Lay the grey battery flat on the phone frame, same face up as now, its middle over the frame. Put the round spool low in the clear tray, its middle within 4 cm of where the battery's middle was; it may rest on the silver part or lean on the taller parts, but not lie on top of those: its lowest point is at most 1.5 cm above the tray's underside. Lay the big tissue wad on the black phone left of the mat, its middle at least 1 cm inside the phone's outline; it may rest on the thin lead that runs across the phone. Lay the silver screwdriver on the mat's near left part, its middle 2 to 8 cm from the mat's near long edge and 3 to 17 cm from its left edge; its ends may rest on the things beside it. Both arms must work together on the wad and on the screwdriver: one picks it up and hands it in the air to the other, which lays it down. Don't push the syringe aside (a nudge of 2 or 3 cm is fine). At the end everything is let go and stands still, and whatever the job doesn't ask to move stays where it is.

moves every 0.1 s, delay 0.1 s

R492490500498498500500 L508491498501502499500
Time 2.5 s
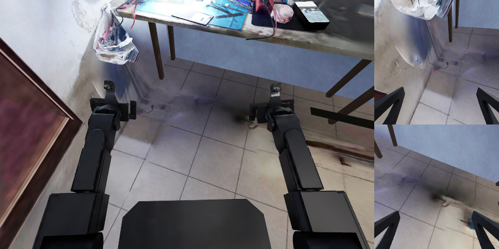C560 R577631350511553584598482499099e582606233 L436627351489551585599516503099e432606232

R483480500495495501500 L514479496502504498500
R471460503495492502495 L526462493504507497500
R464448505494490501495 L534453491505509495500
R461436511496488501493 L537447490506510495495
R462435511496488502500 L536447490506510495495
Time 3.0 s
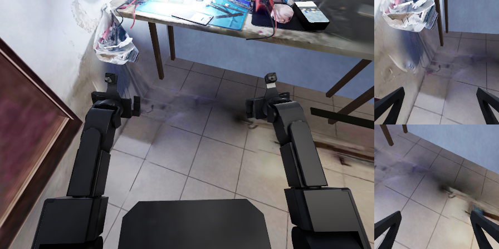C560 R565618347499569573598487514093e582605239 L447612347501549587599512492097e432606231

R463440508495489501494 L538447489506510494495
R462443506494489501500 L538448489506510495500
R460443506494489502494 L540446490507510494500
R458443506495489503500 L540446490507510494500
R456444505495488503494 L539442492507510494495
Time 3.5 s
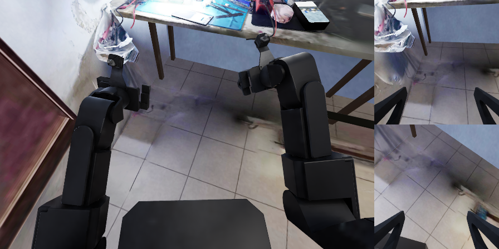C560 R548593348485580558594494533083e585595260 L465591341520543588597505476092e434606233

R459446504494489502500 L539442491507510494495
R487459502495490490500e579399569 L532451493507508495500
R491465505498492491500e535425547 L526462493506507495500
R481485497497494498500 L515479496503504497500
R490500497499497498500 L507489498
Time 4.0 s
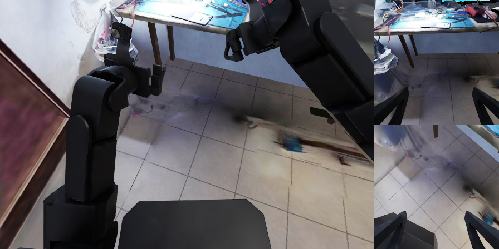C560 R534573350475584548589500546079e605566285 L478573339532536588594501465087e438606240

R497502499 L503494500
R498502498 L503494500
R498502498 L503494500
R498502499 L503494500
R497502499 L503495499
R498502499 L502497499
R498501499
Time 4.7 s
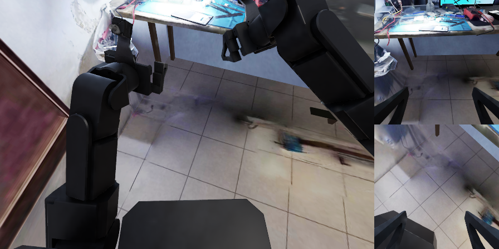C560 R534574349476585547589500546079e605565287 L478571338533535588594501465087e439606241

hold
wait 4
B505499500
B510498501
B514496502
B518495503
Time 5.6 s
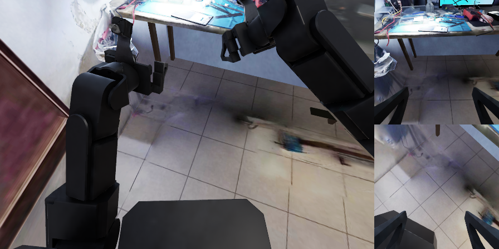C560 R534574350475585547589500546079e605565288 L478571339533535588593500464087e439606243

B520494503
B520494503
B520494503
B520494504
B520494504
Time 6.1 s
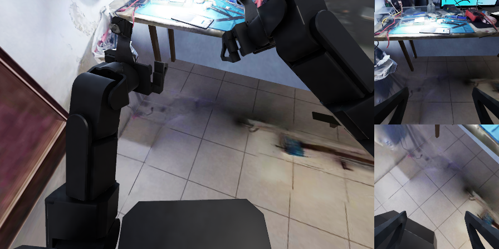C559 R533576348475585547588500547079e605567286 L478573337533535588594500465087e439608240

B520494504
B520494503
B520494503
B520494503
B520494503
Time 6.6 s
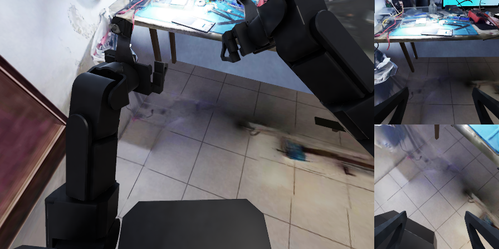C560 R531574350475585547588500548079e603565289 L476571338532535588594500466087e439607240

B520494503
B520494504
B520494504
B520494504
B520494503
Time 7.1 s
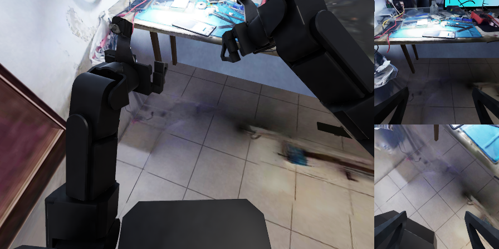C559 R532573352475585547588500547079e604563290 L477570340532535588594500465087e439605243

B520494503
B520494503
B520494503
B520494504
B520494503
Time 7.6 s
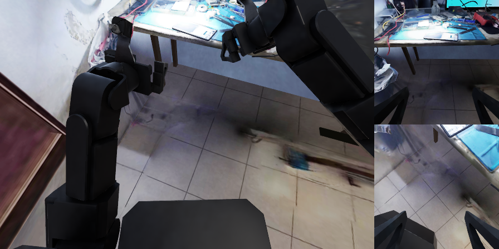C559 R534574351475585547588500547079e606565290 L479571340533535588594500465087e441606243

B520493503
B520493504
B520493504
B520494503
B520494503
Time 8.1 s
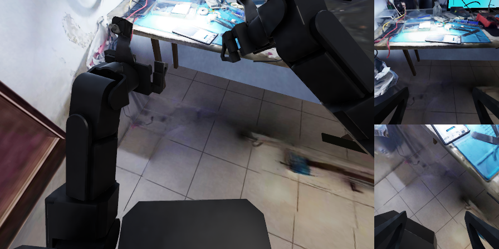C560 R529572350475585547588500548079e601563289 L474569339532535588594500466087e436604241

B520494503
B520494503
B520494504
B520494504
B520494503
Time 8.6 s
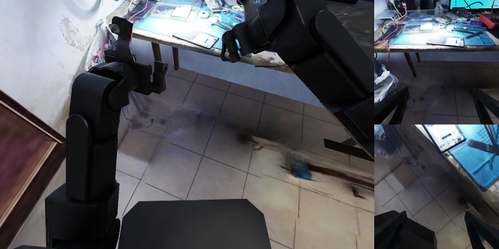C560 R528575356474585547588500548079e601566295 L473572344532535588594500466087e436607246

B519494503
B519494503
B519494504
B520494504
B520494503
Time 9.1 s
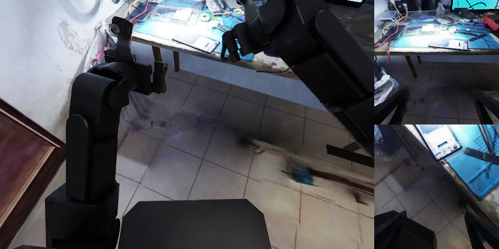C560 R533574351475585547588500547079e605565289 L478571340533535588594500465087e439606243

B520494503
B520494503
B520494503
B520494504
B520493504
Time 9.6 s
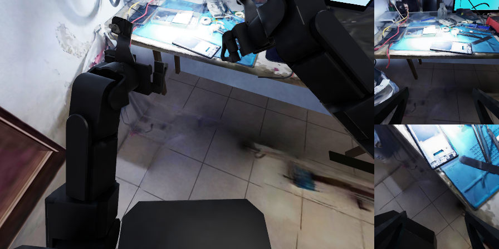C559 R533573350475585547589500546079e604564287 L478570339534535588593500464087e438605243

B520493503
B520493503
B520494503
B520494503
B520494504
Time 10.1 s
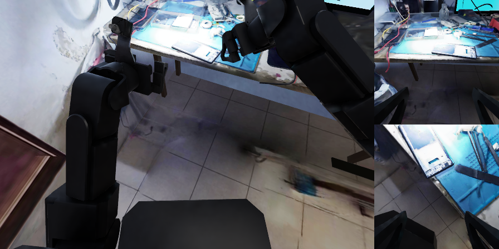C560 R534573348475585547589500546079e605564286 L479570338534535588593500464087e439605241

B520494504
B520494503
B520494503
B520494503
B520494503
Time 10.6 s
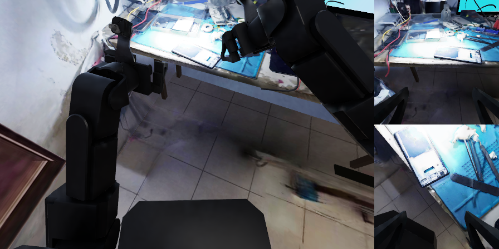C560 R532574351475585547589500547079e604565289 L477571340533535588594500465087e438607243

B520494504
B519494504
B519494503
B519493503
B520493503
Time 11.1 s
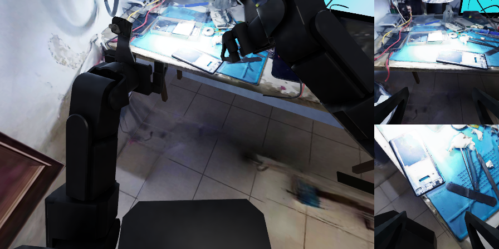C559 R531574351475585547588500547079e603565290 L476571340532535588594500465087e438607242

B520493503
B520494503
B520494504
B520494504
B520494504
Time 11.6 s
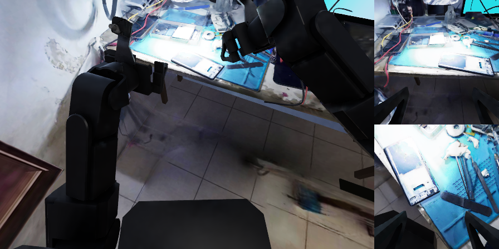C560 R532574349475585547589500546079e604565287 L477571339533535588593500464087e438606242

B520494503
B520494503
B520494503
B520494503
B520494503
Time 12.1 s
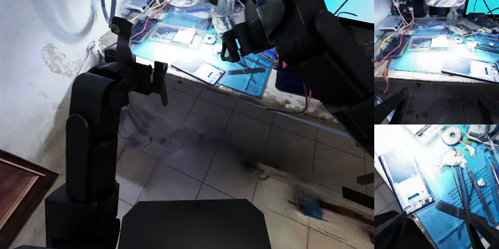C559 R533573351475585547588500547079e605564289 L478570340533535588594500465087e440606243

B520494503
B520493504
B520493504
B519493503
B519494503
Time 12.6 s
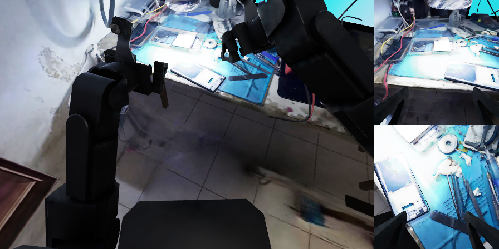C560 R532572350475585547588500547079e604563289 L477569339532535588594500466087e439604241

B519494503
B520494504
B520494504
B515495503
B510496502
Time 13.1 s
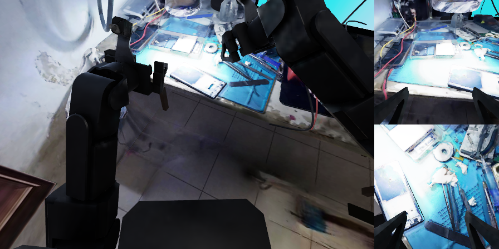C560 R529574350475585547588500548079e601565288 L474572339532535588594500466087e436607240

B506497501
hold
hold
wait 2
L506503508501500499500
L511506516503500499500
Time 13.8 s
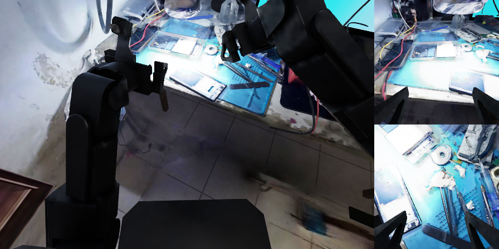C560 R534577347474585547588500548079e606568286 L479574336532533589594500466087e443610239

L518512525502500499500
L520517530502500500500
L520517529501499500500
L518517526500499500500
L517514523501500499500
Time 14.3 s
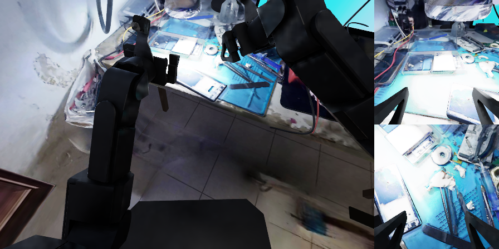C560 R534577347474585547588500548079e606568286 L488578349532525591594500467087e447609245

L513513520501500500500e500496514
L510512517e497496512
L509511513500500502500
L504510512
L504510509500500501500
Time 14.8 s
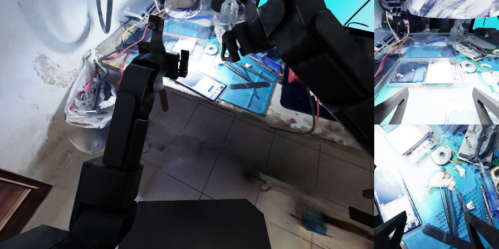C560 R534577347474585547588500548079e606568286 L492581357532523592594499467087e450608250

L505507508e495497507
L505506507500500501500e495497507
L505505507
L501507507500499501500
L501507506
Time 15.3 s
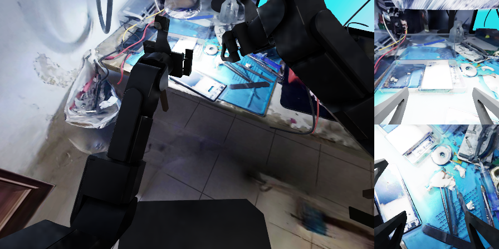C560 R534577347474585547588500548079e606568286 L495581360532520592594499467087e450607253

L500507503
L500504501e493498503
L500503501e493498503
L500502501
L494504502
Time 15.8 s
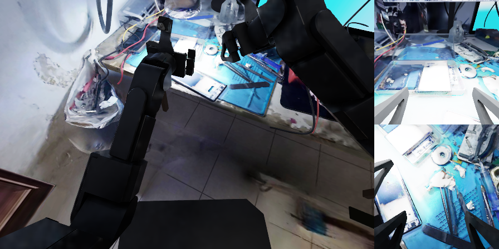C560 R534577347474585547588500548079e606568286 L497582361532521592594499467087e449606253

L495503501
L497502501
hold
hold
hold
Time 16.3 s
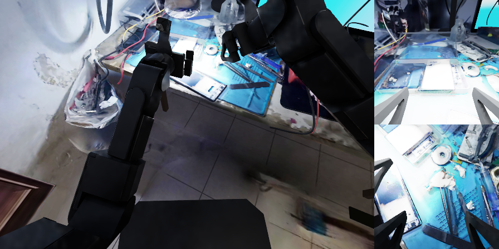C560 R534577347474585547588500548079e606568286 L495583361532521592595500468087e448606254

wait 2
L501501501
L502502502
L502504504
L502505506
L503506507
L504505507501501500500e496497507
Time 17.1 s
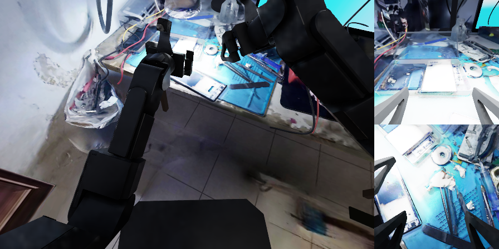C560 R534577347474585547588500548079e606568286 L495584363531521593595500468087e448606255

L505505506e495497507
L502507506
L501507507
L502506507
L503504504
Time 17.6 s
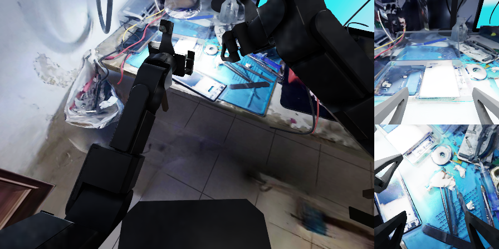C560 R534577347474585547588500548079e606568286 L496587367532520593594501467087e447604257

L503503503
L504504504
L504503504
L505502503e498497505
L506502502e497498505
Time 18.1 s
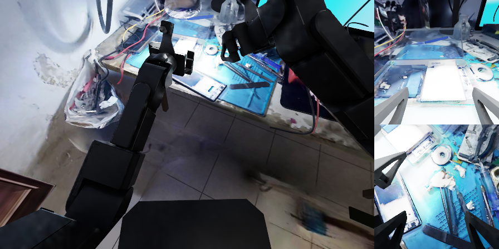C560 R534577347474585547588500548079e606568286 L497588368532520593595499467087e447604259

L503502501
L499502501
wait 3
L500502500
L500503500
L499505500499500500493
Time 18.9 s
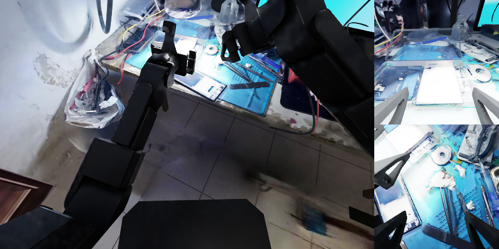C560 R534577347474585547588500548079e606568286 L498589369532520592594500467087e446603260

L499507500498500500493
L499508500498500500493
L499509500498500501500
L499509500
L499510499497499501500
